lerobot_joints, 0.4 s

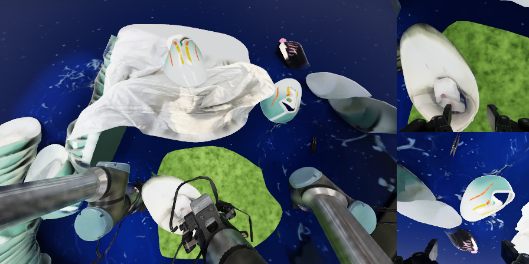R joints 45 -127 109 -94 -71 -42, 372 -532 436, 49 -1 -87, -1 100 -2, 87. L joints -6 -99 103 -83 -97 59, 64 93 283, -10 20 -98, 42 -88 -22, 54. Camera 250 104 663, 16 -1 -99, -1 -100 1
{"right_j1.pos": 45.4, "right_j2.pos": -127.0, "right_j3.pos": 109.3, "right_j4.pos": -94.3, "right_j5.pos": -70.8, "right_j6.pos": -41.6, "right_grip.pos": 100, "left_j1.pos": -6.0, "left_j2.pos": -98.8, "left_j3.pos": 103.1, "left_j4.pos": -83.4, "left_j5.pos": -96.7, "left_j6.pos": 59.3, "left_grip.pos": 61}

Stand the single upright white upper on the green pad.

{"right_j1.pos": 45.4, "right_j2.pos": -127.0, "right_j3.pos": 109.3, "right_j4.pos": -94.3, "right_j5.pos": -70.8, "right_j6.pos": -41.6, "right_grip.pos": 100, "left_j1.pos": -10.7, "left_j2.pos": -110.4, "left_j3.pos": 104.7, "left_j4.pos": -84.3, "left_j5.pos": -90.0, "left_j6.pos": 60.5, "left_grip.pos": 62}
